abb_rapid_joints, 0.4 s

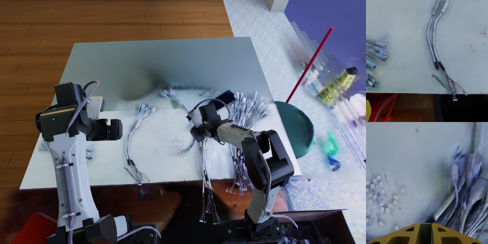R joints 20 105 63 -13 -9 -11, 409 -49 69, 47 35 -81, 57 -82 -2, 7. L joints 13 76 97 -84 6 12, 270 277 317, 46 1 -89, 1 -100 -1, 94. Camera -113 25 908, 57 -2 -82, -5 -100 -1
T_ROB_R: MoveAbsJ [19.9,105.3,62.5,-12.6,-8.9,-11.4], vmax, fine, tool0;
T_ROB_R: g_MoveTo 6.9;
T_ROB_L: MoveAbsJ [13.2,76.3,97.0,-84.1,5.7,11.8], vmax, fine, tool0;
T_ROB_L: g_MoveTo 94.0;

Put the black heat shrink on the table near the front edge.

T_ROB_R: MoveAbsJ [14.6,75.0,34.5,-12.3,-1.3,-2.1], vmax, fine, tool0;
T_ROB_R: g_MoveTo 0.0;
